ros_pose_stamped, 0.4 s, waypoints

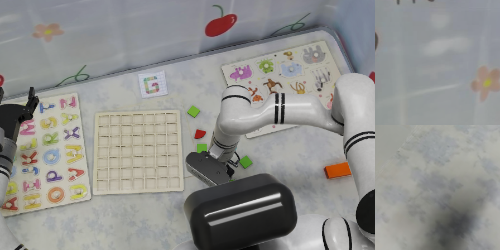R 266 -61 35, -9 12 -99, 79 62 0, 24. L 513 327 221, 93 -26 -27, -27 -96 -1, 64. Camera -47 97 1212, 36 -11 -93, -28 -96 0
right_pose: {position: {x: 0.2660, y: -0.0614, z: 0.0350}, orientation: {x: -0.437, y: -0.896, z: -0.033, w: 0.066}}
right_gripper: {position: 0.0239}
left_pose: {position: {x: 0.5130, y: 0.3266, z: 0.2209}, orientation: {x: 0.789, y: -0.112, z: 0.599, w: 0.079}}
left_gripper: {position: 0.0642}

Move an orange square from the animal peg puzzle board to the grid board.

right_pose: {position: {x: 0.2561, y: -0.0331, z: 0.0317}, orientation: {x: -0.452, y: -0.889, z: -0.034, w: 0.066}}
right_gripper: {position: 0.0200}
